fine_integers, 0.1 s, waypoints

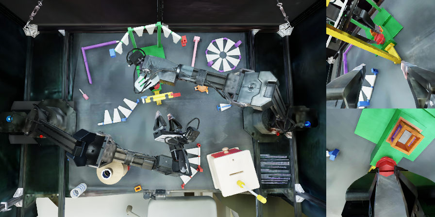R 155 19 66, -6 -6 -100, 65 -76 1, 23. L 22 -15 101, 92 19 -36, -13 -70 -71, 58. Camera -20 6 857, 9 -2 -100, -1 -100 2
15464,1891,6618,29108,10848,-1147,2291,2195,-1517,10141,-20843,7030,-13096,5802

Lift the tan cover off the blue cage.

15471,1792,5756,29158,10838,-1163,0,2172,-1479,10109,-20843,7064,-13157,5904
